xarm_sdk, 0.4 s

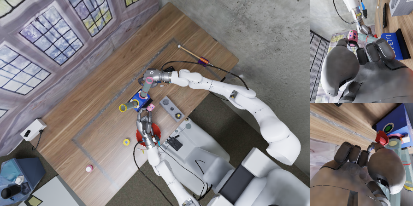R 654 -84 100, 18 47 -86, -98 -1 -21, 0, tips -38 -158 228, -39 -162 228, -17 -140 135, 2 -140 134, 18 -144 125. L 498 20 199, 20 -93 32, 85 1 -52, 29, tips -60 146 228, -59 185 228, -28 144 137, -6 147 132, 11 152 128. Camera 395 82 1123, 11 -13 -98, -74 -68 0
right.set_servo_cartesian([654.4, -83.7, 99.7, -166.3, 27.1, -83.3])
right.set_gripper_position(0)
right.move_thumb(-38.0, -157.6, 228.4)
right.move_index(-38.6, -162.4, 227.7)
right.move_middle(-16.7, -140.0, 135.4)
right.move_ring(2.3, -140.3, 134.4)
right.move_little(17.9, -144.5, 124.9)
left.set_servo_cartesian([498.5, 20.1, 199.3, -58.6, 52.5, -141.9])
left.set_gripper_position(255)
left.move_thumb(-59.9, 145.6, 227.6)
left.move_index(-59.5, 185.5, 227.6)
left.move_middle(-27.5, 143.7, 136.6)
left.move_ring(-6.1, 147.5, 132.2)
left.move_little(11.1, 151.9, 127.8)

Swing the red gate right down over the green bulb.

right.set_servo_cartesian([611.8, -88.3, 71.6, -167.1, 27.2, -83.6])
right.move_thumb(-38.2, -157.2, 228.6)
right.move_index(-38.5, -162.2, 227.6)
right.move_ring(2.3, -140.3, 134.5)
left.set_servo_cartesian([498.4, 19.9, 199.2, -58.6, 52.5, -141.8])
left.set_gripper_position(0)
left.move_index(-59.4, 185.4, 227.6)
left.move_little(11.2, 151.8, 127.9)
